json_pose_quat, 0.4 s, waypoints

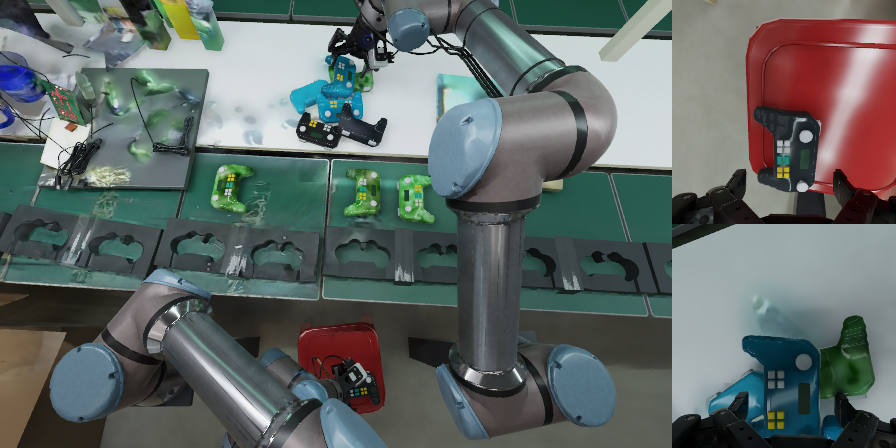R 796 -33 94, 5 34 -94, -11 -93 -35, 88. L -92 -50 -230, -10 -36 -93, 98 14 -16, 88. Camera 85 0 757, 33 0 -94, 0 -100 0
{"right": {"position": [0.796, -0.033, 0.094], "rotation": [0.175, -0.983, 0.058, -0.016], "gripper": 0.088}, "left": {"position": [-0.092, -0.050, -0.230], "rotation": [0.078, 0.633, 0.750, -0.175], "gripper": 0.088}}

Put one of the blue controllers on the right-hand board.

{"right": {"position": [0.798, -0.021, 0.065], "rotation": [0.175, -0.983, 0.056, -0.017]}, "left": {"rotation": [0.078, 0.634, 0.750, -0.174], "gripper": 0.087}}
